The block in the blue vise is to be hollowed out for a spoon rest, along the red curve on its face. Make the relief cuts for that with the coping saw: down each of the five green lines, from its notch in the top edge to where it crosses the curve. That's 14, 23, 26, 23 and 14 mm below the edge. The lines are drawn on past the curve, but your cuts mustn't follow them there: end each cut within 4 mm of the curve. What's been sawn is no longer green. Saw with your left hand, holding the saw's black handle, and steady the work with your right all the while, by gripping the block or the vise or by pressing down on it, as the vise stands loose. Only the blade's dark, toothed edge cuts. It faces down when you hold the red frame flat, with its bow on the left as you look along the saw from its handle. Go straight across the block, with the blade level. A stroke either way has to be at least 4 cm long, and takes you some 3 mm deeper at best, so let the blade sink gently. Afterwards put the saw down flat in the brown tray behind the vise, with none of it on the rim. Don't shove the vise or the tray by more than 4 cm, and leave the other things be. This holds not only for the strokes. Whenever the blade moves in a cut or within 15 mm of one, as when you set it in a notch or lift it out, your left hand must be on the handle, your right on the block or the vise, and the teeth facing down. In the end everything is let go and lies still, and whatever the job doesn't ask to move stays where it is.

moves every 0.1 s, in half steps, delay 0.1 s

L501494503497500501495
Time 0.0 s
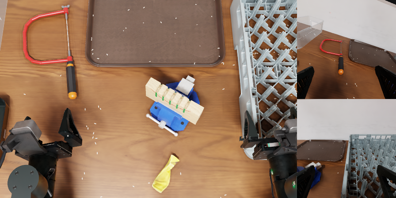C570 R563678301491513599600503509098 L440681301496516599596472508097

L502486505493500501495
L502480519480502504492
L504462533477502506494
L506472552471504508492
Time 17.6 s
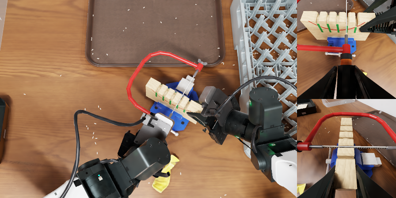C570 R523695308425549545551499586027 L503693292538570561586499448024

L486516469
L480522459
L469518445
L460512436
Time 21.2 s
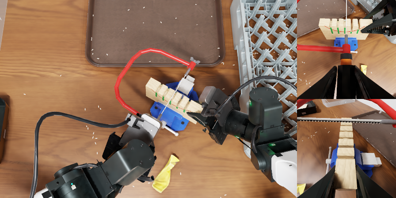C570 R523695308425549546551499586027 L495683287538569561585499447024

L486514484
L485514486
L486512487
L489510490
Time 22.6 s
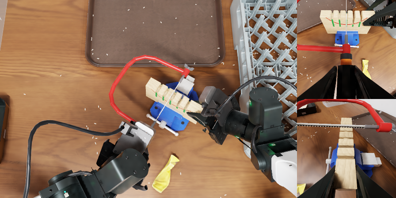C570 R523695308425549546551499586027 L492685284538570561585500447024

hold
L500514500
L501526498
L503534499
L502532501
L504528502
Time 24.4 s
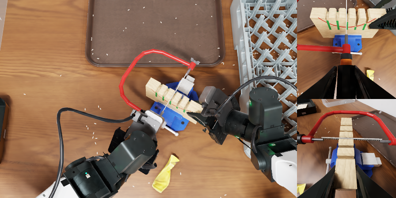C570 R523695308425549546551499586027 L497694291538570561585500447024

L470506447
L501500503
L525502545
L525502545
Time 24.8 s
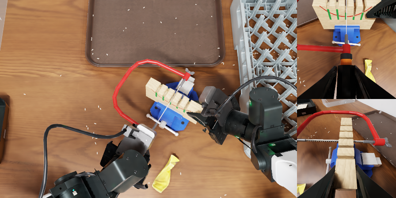C570 R523695308425549546551499586027 L494694286539569561585499447024

L532488553
L534484563
L530484557
L507496512
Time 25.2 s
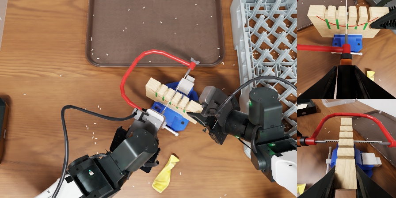C570 R523695308425549546551499586027 L498695294538571559585499448024

L487512471
L481518462
L470514447
L464506438
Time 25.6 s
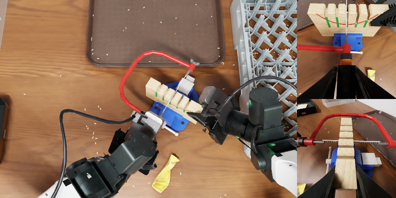C570 R523695308425549546551499586027 L497696291538570561585500447024

L470504447
L501502503
L524504547
L526504546
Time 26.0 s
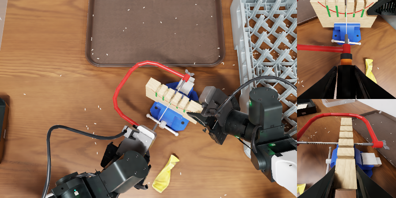C570 R523695308425549546551499586027 L494696286538569561585499447024

L530492553
L534486563
L531486555
L520458537
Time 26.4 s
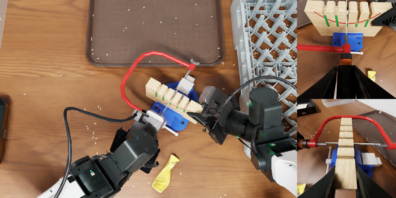C570 R523695308425549546551499586027 L498697294538571560585499448024

L511434519
L511404514
L511382514507500495490
L494402504512500490490
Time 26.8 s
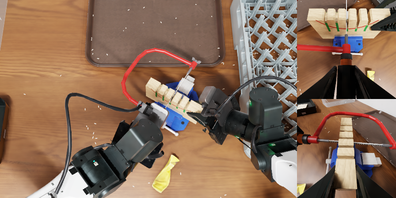C570 R523695308425549546551499586027 L498692294535575556585501447024

L479434492514500489490
L465472481510500494490
L464500478
L468514480
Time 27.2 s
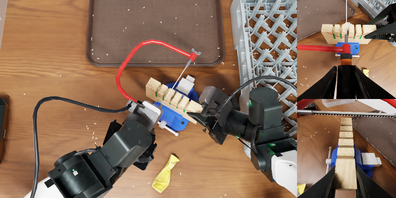C570 R523695308425549546551499586027 L495682292539570559585498447024

L475512483
L482506487
L485502490
L487502491
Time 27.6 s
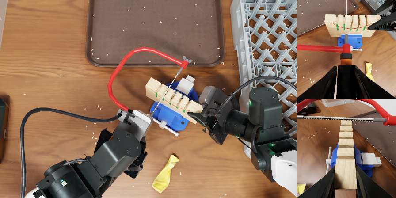C570 R523695308425549546551499586027 L491685289538571559585499447024

L489504490
L489504490
L492504489
L495500493
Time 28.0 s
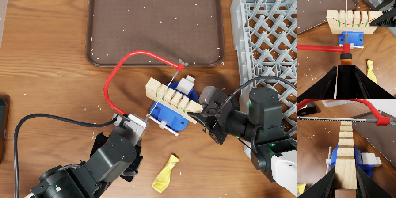C570 R523695308425549546551499586027 L489686287538571560585499447024

hold
hold
hold
hold
L500512500
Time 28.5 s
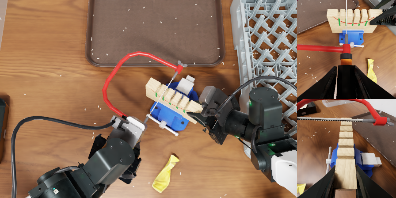C570 R523695308425549546551499586027 L488686286538570560585500447024

L500526500
L502534501
L502534501
L502528501
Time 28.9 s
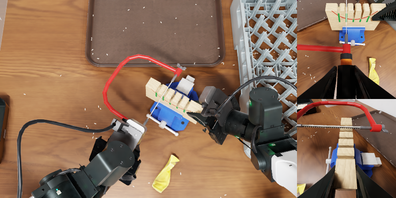C570 R523695308425549546551499586027 L488690286538570560585500447024

L502524501
L517512528
L529508554
L525504548
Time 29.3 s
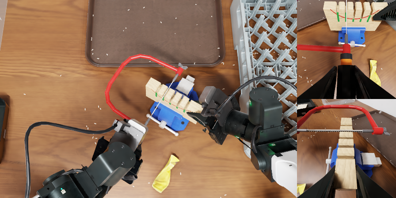C570 R523695308425549546551499586027 L489693289538569562585500447024

L531488555
L535480566
L532480558
L507498512
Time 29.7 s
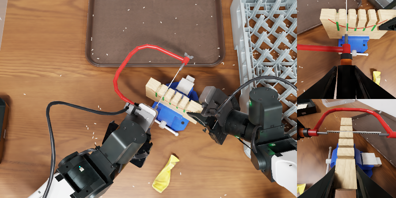C570 R523695308425549546551499586027 L494694297537571560585500447024

L487514471
L481520462
L470516447
L464508438
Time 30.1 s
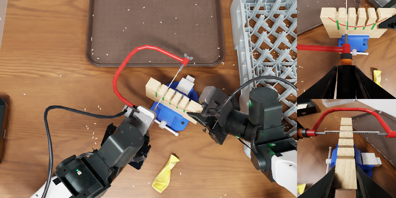C570 R523695308425549546552499586027 L492694294538569561585500447024

L470506447
L501502503
L525504545
L526500546
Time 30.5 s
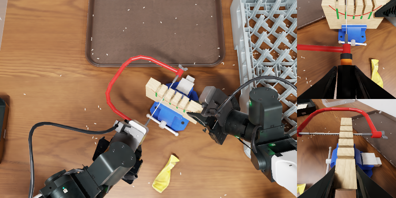C570 R523695308425549546552499586027 L489695289538569561585500447024

L531488555
L534484563
L530484557
L507498512
